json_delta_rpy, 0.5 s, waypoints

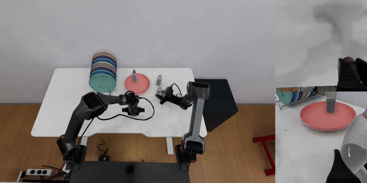R 424 -201 47, 59 69 -42, 76 -65 0, 38. L 253 -15 56, 1 -1 -100, -1 -100 1, 21. Camera -152 -47 1011, 53 1 -85, 0 -100 -1

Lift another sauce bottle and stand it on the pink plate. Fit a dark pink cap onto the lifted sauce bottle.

{"right": {"position": {"x": -28.9, "y": 53.2, "z": 43.0}, "rotation": {"roll": 0.9, "pitch": 0.0, "yaw": -3.2}, "grip": 0.00}, "left": {"position": {"x": 16.9, "y": 12.9, "z": 68.9}, "rotation": {"roll": -4.4, "pitch": 0.5, "yaw": 22.7}, "grip": 0.00}}
